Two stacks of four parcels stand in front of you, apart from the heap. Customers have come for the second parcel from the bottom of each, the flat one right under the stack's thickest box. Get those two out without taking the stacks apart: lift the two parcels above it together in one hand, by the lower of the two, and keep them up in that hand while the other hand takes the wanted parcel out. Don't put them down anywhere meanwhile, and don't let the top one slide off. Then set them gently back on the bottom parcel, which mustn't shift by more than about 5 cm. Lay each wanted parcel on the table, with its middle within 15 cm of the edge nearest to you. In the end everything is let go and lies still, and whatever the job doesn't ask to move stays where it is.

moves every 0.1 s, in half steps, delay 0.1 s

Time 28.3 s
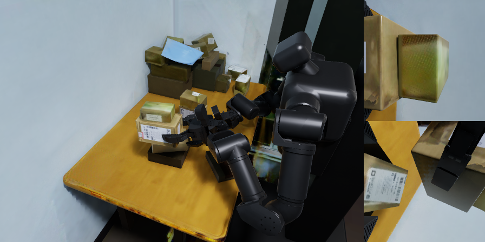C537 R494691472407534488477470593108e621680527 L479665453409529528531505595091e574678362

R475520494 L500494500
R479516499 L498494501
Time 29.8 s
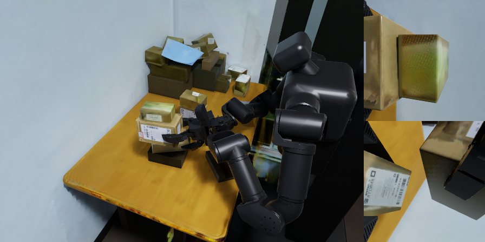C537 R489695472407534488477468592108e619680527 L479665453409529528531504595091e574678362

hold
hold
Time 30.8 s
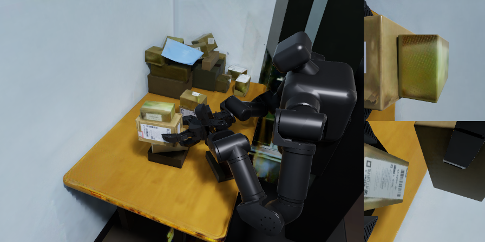C537 R487693476407534488480480596108e620680525 L479664453408529528531504595091e574678362

R499538503478508495500e511504495
R498538505479508495500
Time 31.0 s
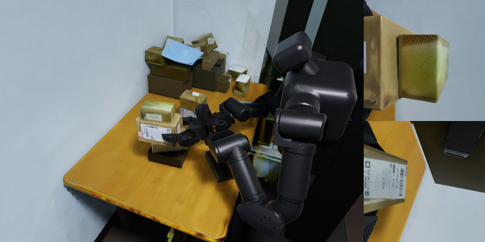C537 R486694476407534487482487598108e621681524 L479664453408529528531504595091e574678362

R501532502484506495500
R501524502487506497500
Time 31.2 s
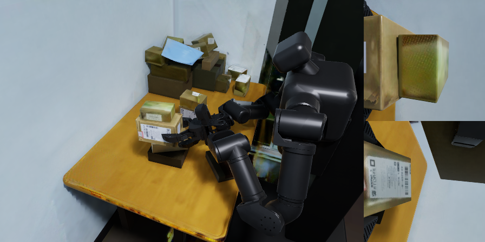C537 R486698476407534488485495599108e622681523 L479664453408529528531504595091e574678362

R503514501493504499475
R507508501496502497475e495494518
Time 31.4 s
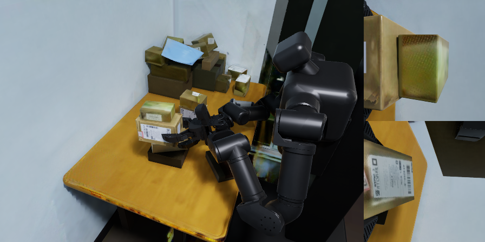C537 R485700476407534488487499599107e623682522 L479664453408529528531504595091e574678362

R505502502499500498479e493494521
R501502502502498499487
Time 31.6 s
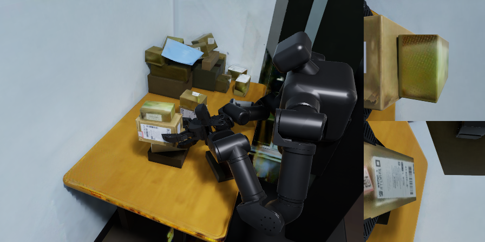C537 R486700476407534488488501599097e622681523 L479664453408529528531504595091e574678362

R503502501502500499487
R503502501500500500487
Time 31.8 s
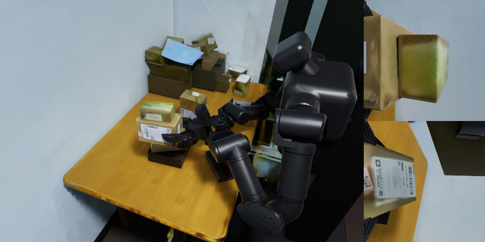C537 R486700476407534488487500599097e622681524 L479664452408529528531504595091e574678362

hold
R503504501
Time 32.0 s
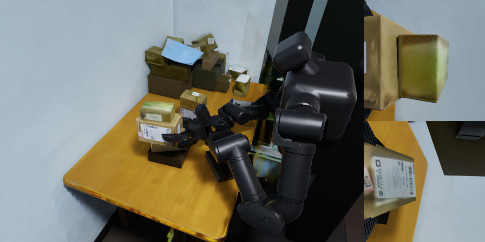C537 R486700476407534488487500599097e622681524 L479664452408529528531504595091e574678362

R503506501
R503504501
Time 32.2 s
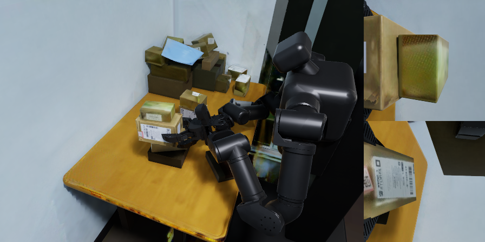C537 R486700476407534488487500599097e622681524 L479664452408529528531504595091e574678362

R503504501
R503504501
R503504501
R503504501
R503504501
R502504499
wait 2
R504490500
R510476502
R529466504
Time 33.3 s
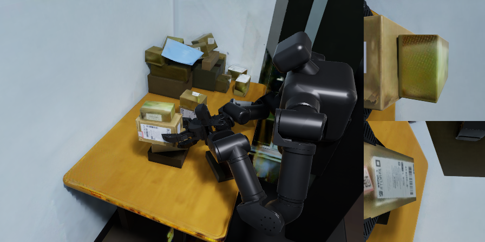C537 R487699476407535488487500599097e623681524 L479664452408529528531504595091e574678362

R546462507
R580478508e561494537
